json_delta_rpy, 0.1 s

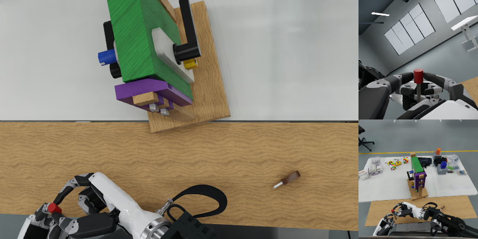R 199 160 218, -30 94 17, 76 34 -55, 13, tips -4 119 202, -4 153 207, -13 120 143, -34 125 144, -52 130 146. L 176 164 186, 61 -65 45, 76 33 -56, 17, tips 11 116 205, 12 155 209, 20 119 144, 41 125 145, 59 131 146. Camera 317 -162 859, 6 22 -97, 12 -97 -21

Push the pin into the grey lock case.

{"right": {"grip": 0.00}, "left": {"position": {"x": 1.6, "y": -1.5, "z": 0.7}, "grip": 0.16}}
